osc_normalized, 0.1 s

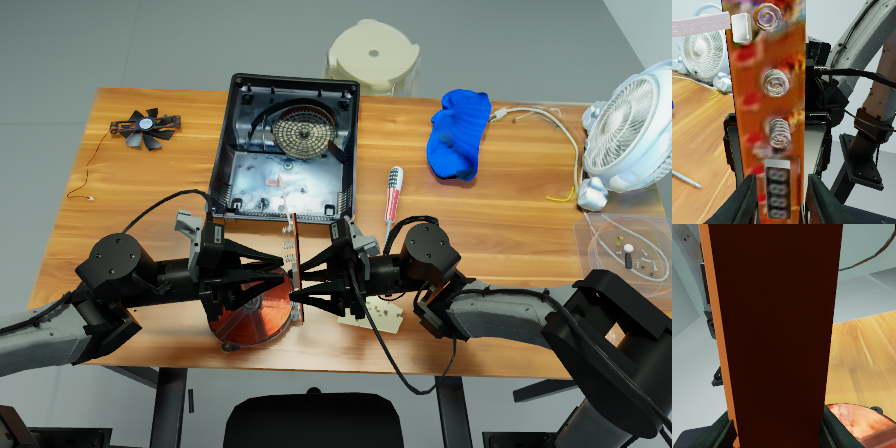R 221 2 177, -13 99 -2, 95 12 -28, 37. L 224 35 223, 14 -99 1, -95 -13 27, 25. Camera -1 -29 818, 45 -3 -89, 1 -100 4

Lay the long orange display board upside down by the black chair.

[0.003, -0.078, -0.003, -0.058, 0.014, -0.020, 1.00, -0.019, 0.011, -0.009, 0.010, 0.079, 0.022, 0.47]
